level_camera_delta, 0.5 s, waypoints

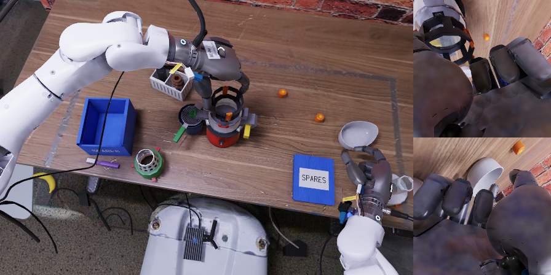R 392 727 243, -29 56 77, -96 -20 -21, 26, tips -49 -146 230, -48 -179 231, -20 -138 138, 3 -141 131, 16 -149 122. L 39 608 342, -1 100 -1, 81 1 59, 76, tips -80 129 214, -82 219 214, -36 150 119, -14 155 117, 2 161 108. Camera 810, 0 93 36, 100 0 0

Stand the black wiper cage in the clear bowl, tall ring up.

R509518517496507464499i500499500r500500500 L500500500500500500456i500500500
